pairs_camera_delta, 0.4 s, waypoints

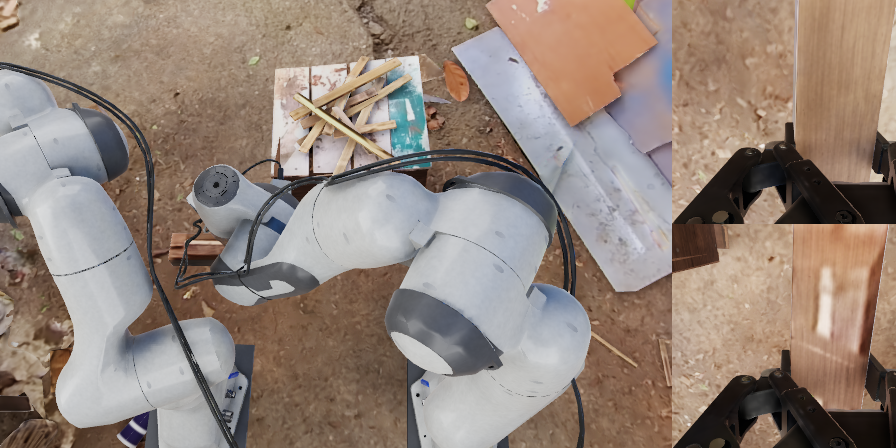R -185 51 1116, -3 31 95, 1 95 -31, 56. L -695 -186 1311, -1 34 94, -60 -76 27, 53. Camera 1402, -1 -32 -95

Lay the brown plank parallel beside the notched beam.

R: position x=-132 y=+35 z=+152 rotation rx=-0.5 ry=+0.3 rz=-0.1 grip=-40 | L: position x=+0 y=+0 z=+0 rotation rx=+0.0 ry=+0.0 rz=+0.0 grip=-40
